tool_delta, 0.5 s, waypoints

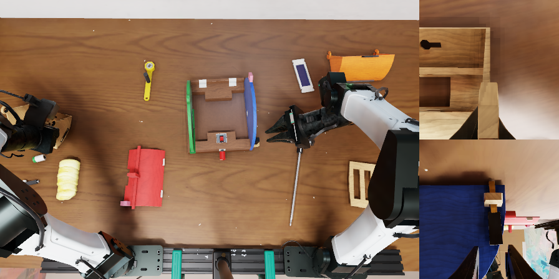R 162 705 250, -77 63 -5, 6 -1 -100, 20. L -432 739 264, 11 92 38, 96 0 -28, 3. Camera 786, 0 95 32, 100 0 0

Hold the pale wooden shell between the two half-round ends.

R500500500499500500499 L514500466500500500497
